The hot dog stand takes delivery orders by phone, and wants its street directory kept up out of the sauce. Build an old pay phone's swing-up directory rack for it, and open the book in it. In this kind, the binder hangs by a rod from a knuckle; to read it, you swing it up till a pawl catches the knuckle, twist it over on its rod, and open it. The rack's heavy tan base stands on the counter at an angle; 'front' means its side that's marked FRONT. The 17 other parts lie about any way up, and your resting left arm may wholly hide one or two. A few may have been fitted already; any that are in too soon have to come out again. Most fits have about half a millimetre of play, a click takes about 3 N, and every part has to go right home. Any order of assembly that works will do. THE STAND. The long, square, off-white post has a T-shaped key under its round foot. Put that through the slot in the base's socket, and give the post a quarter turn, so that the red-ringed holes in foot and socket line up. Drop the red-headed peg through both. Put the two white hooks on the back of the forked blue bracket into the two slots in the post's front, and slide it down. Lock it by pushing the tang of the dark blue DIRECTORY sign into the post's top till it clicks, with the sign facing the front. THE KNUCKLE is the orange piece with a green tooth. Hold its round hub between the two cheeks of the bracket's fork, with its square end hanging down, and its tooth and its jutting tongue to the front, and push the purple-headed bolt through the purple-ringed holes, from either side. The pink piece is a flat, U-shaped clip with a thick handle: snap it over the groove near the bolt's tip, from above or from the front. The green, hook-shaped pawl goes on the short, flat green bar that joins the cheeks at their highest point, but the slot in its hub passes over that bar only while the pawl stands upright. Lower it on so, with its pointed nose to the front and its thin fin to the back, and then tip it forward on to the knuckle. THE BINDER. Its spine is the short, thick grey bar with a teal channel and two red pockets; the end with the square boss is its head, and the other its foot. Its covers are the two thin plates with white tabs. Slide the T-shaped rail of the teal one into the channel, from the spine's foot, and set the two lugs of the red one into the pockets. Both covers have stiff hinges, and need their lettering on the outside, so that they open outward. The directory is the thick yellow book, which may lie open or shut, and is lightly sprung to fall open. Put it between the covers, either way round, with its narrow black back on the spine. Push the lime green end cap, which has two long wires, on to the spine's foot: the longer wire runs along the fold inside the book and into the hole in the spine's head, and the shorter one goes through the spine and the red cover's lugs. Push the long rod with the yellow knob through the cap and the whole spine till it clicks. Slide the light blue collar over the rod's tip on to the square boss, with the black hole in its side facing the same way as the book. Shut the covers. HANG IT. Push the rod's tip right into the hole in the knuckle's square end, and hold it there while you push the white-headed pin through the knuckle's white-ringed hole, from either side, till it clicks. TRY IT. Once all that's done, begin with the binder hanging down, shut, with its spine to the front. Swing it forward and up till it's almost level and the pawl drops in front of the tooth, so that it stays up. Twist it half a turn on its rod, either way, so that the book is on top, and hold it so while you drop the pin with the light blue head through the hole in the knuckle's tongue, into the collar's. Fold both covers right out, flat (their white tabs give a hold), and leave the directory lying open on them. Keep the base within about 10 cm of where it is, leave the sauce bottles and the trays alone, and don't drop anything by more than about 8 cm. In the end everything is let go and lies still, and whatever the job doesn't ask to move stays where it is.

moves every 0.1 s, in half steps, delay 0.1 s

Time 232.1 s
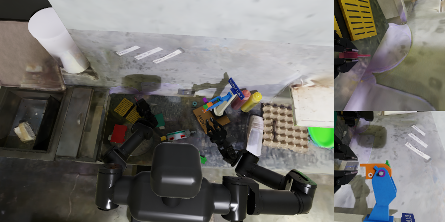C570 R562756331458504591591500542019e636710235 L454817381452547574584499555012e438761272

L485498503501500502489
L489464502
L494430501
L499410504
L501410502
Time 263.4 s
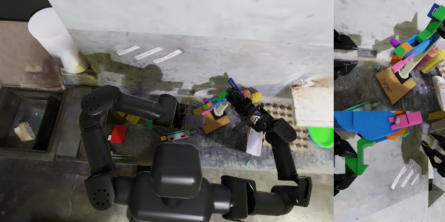C570 R578721356431500573500400500032e631724236 L529744342537573557501562421021e438671315

R500506502
R500504500
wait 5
R500504500
R498506500500498498490
R498506500
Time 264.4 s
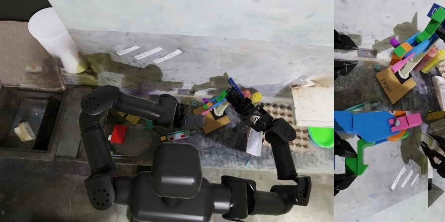C570 R578722356431500572501400500032e631725237 L529744342537573557501562421021e438671315

R498504500
hold
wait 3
R497500497504500493490
R493496496508498485490
R491496496509498481490
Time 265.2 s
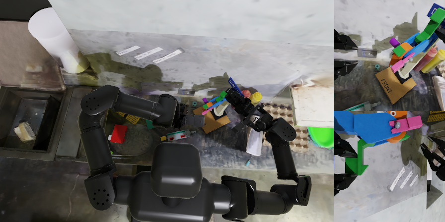C570 R578722356430500572497400498032e631724237 L529744342537573557501562421021e438671315

R489494495509498481490
R485494492512498474490
R482494489516498467490
R480494489517500465490
R478496489517500465490
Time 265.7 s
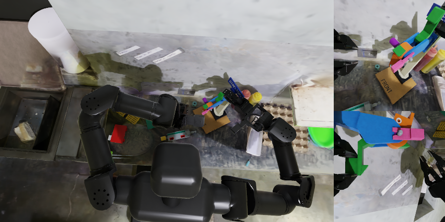C570 R574720355431508572474404486032e632722236 L529744342537573557501562421021e438671315

R479498487517498465490
R479498487517498465490
R479500487517500465490
R479502487517500465490
R479504487517498465490
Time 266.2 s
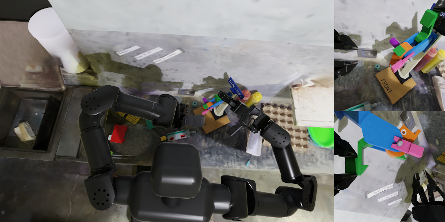C570 R569720352435518574446421472032e633720235 L529744342537573557501562421021e438671315

R480506487516498467490
R488504491509500481490
R487506493508500483490
R485508492512498476490
R486508490510498478490
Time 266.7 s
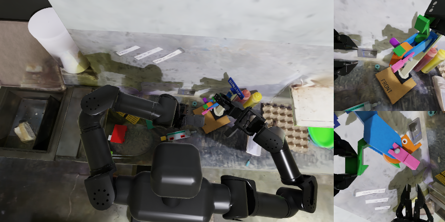C570 R565721350440524576429440463032e633719233 L529744342537573557501562421021e438671315

R488508491509500481490
R487508493509500481490
R489508493509500481490
R489508493506498483490
R491508494506498485490
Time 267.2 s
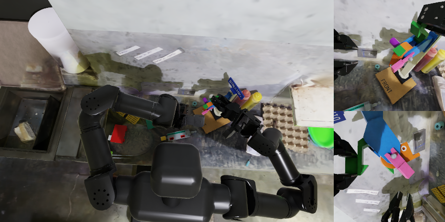C570 R563722349445527579420457459032e634718233 L529744342537573557501562421021e438671315

R491508494505500487490
R491508494505500487490
R491508494506498485490
R491508494505498487490
R493508494507500487490
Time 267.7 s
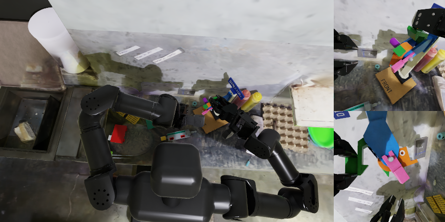C570 R561723348448529580415470456032e634717233 L529744342537573557501562421021e438671315

R493510494508500485490
R491510494506498485490
R493510496505498487490
R493510496505500487490
R495506497502500492514
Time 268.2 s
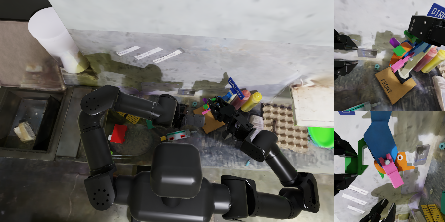C570 R559725347452530582413484454032e635716233 L529744342537573557501562421021e438671315

R497504497499498498512
R499504498500500500510
hold
R500496500
R500494500
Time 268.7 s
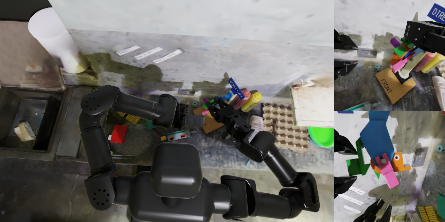C570 R559727347453531582412486455042e635716233 L529744342537573557501562421021e438671315

R500496500
hold
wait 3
R501496496e501498496
R506492485e500500484
R512488474500498502500e497504468
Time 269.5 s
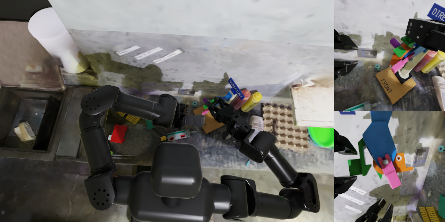C570 R559725346453530583412486455042e635716232 L529744342537573557501562421021e438671315

R518490467e496504458
R522494468e496500458
R516498477499502498500e497498470
R509502490e499498487
hold
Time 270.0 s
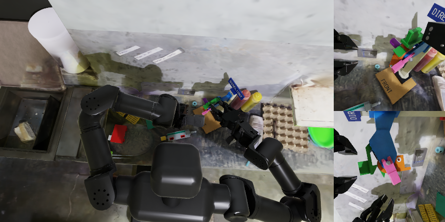C570 R563723340452531582412486454042e634716225 L529744342537573557501562421021e438671315

hold
hold
hold
L501502502e500502500
L503510511496498499500e500508502
L505522524491494496500e499516504
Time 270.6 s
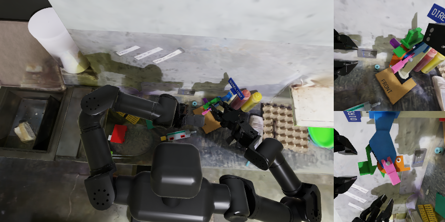C570 R563723340452531582412486454042e634716224 L530744342537573557501562421021e438672316

L506534536485492494500e499522506
L503546548482492496500e499530506
L498554559481490495500e498536508
L493564564479490495500e496542507
L483572572477490494500e496546507
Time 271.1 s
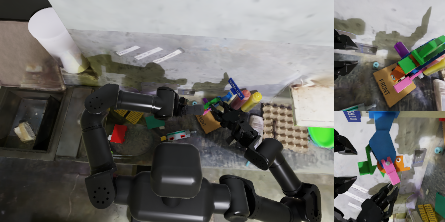C570 R563723340452531582412486454042e634716224 L531753353538579549508550414021e437678317

L472582573476490496500e495548505
L458590572477492501500e497552503
L445598565477494503500e497554503
L430602559476494507500e496554501
L416606552477496509500e496554499
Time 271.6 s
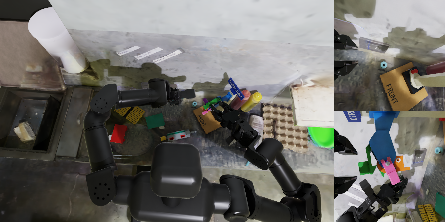C570 R563723340452531582412486454042e634716224 L523774371536587533512531406021e436690318

L408604540477498511500e495552497
L397604527476500515500e495550495
L393596515478500515500e495548495
L394588505480500516500e494544492
L398578496479500518500e496540493
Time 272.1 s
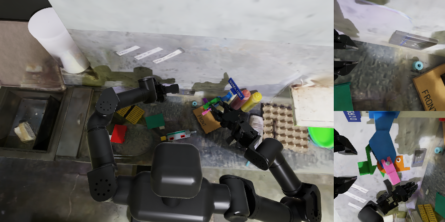C570 R563723340452531582412486454042e634716224 L499798378526595515509513401021e435702317

L410566491482500516500e499534494
L424552490485500513500e498526493
L443536490487502509500e499520496
L465522494492500506500e499512498
L486510497e499506498
